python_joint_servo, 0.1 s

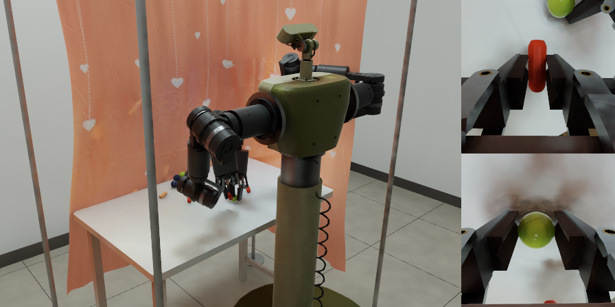R joints 0 113 -29 -61 -68 -57 -33, 351 1 27, -10 15 -98, -94 -35 4, 33. L joints -113 -103 158 -115 -21 121 -58, 299 73 78, 4 -20 -98, -41 -90 17, 17. Camera -988 1149 863, 72 -60 -34, -64 -77 0
right.servo_j([-0.006, 1.964, -0.500, -1.072, -1.181, -1.003, -0.582])
right.gripper.move(0.033)
left.servo_j([-1.966, -1.794, 2.750, -1.999, -0.367, 2.106, -1.012])
left.gripper.move(0.017)

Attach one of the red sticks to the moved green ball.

right.servo_j([-0.006, 1.955, -0.505, -1.091, -1.185, -0.987, -0.573])
right.gripper.move(0.025)
left.servo_j([-1.926, -1.738, 2.777, -1.976, -0.381, 1.966, -0.868])
left.gripper.move(0.002)
